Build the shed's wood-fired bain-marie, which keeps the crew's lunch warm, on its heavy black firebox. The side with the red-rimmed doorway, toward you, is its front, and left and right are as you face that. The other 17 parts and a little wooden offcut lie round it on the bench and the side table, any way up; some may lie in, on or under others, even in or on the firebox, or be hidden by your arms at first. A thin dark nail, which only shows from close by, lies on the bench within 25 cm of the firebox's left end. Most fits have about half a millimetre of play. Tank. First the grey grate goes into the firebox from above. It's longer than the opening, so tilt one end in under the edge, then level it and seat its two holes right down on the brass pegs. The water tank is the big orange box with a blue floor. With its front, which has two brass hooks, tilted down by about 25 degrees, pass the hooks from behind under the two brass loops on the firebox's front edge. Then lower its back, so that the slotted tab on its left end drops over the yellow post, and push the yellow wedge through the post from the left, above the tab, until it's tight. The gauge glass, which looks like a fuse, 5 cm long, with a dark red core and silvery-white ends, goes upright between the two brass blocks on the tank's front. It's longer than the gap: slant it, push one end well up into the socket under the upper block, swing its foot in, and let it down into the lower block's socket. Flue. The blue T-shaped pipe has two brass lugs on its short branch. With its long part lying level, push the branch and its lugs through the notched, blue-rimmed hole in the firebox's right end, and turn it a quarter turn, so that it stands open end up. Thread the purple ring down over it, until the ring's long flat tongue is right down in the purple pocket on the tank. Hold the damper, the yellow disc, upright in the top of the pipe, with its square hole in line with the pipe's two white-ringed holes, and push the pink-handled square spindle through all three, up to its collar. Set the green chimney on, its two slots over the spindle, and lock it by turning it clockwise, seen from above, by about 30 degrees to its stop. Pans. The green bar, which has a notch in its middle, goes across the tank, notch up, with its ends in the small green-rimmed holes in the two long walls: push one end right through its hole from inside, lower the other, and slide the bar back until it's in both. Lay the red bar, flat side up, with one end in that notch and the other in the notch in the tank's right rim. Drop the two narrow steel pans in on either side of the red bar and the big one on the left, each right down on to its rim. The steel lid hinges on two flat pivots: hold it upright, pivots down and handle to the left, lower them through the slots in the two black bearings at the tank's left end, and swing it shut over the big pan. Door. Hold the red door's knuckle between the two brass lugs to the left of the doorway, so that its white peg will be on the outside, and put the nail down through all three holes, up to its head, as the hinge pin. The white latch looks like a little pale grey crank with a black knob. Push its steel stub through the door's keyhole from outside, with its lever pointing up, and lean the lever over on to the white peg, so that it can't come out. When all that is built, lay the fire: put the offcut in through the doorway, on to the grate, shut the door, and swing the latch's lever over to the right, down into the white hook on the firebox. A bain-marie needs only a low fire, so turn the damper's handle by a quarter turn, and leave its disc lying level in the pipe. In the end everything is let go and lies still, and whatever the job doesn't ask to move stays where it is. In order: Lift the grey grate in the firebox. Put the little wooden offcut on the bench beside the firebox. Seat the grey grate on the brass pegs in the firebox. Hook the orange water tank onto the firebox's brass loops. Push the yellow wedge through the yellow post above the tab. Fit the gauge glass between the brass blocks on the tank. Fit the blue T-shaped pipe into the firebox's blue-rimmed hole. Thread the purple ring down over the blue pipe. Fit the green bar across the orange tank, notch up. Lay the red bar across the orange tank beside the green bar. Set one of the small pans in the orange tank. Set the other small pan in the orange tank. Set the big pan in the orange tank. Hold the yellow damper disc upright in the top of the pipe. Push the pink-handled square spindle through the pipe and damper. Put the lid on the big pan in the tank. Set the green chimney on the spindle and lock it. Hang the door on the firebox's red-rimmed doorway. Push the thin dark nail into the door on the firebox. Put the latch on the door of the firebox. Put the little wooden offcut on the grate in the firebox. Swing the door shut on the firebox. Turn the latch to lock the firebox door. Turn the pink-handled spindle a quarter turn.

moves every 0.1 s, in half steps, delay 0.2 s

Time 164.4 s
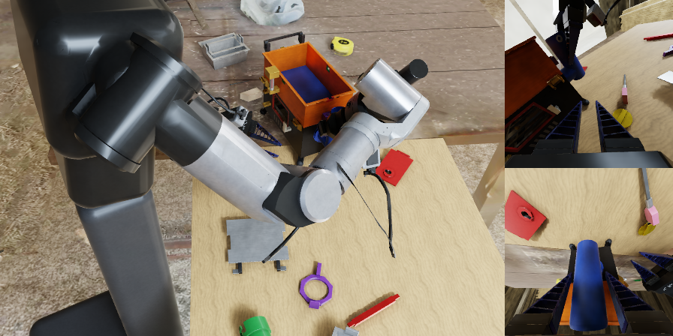C546 R547694460485585550404499472065e516644374 L516704459594527482472540413028e391659491

R506454447498504500500 L496464498518516482500
R505470455 L496474500513512486500e481504456
R495496454496508498469 L497478506513508488500
R487516441492512499470 L498474500514510486500
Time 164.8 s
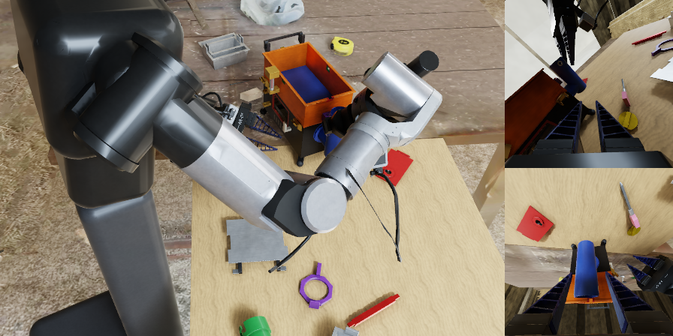C546 R548685452485586549404498474065e517643368 L515697457594518472466556424028e387659486

R486522433492512499482 L498472500514510484500
R486522435494512499500e476504432 L496472502514510484500
R486524433492512499500e476500432 L496476502514510486500e500500496
R482526432492512499500 L498474500514510484500
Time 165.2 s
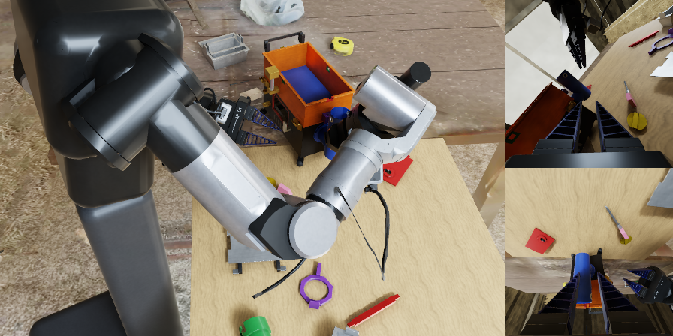C546 R546687442489588547402498480036e513645359 L515692457593512466467566433028e386660480

R482524434492512499500 L498472498514510484500
R486524433492512499500 L498474500514510484500
R486524433492512499500 L496474500514510482500
R486524433492514499500 L498474500514510482500
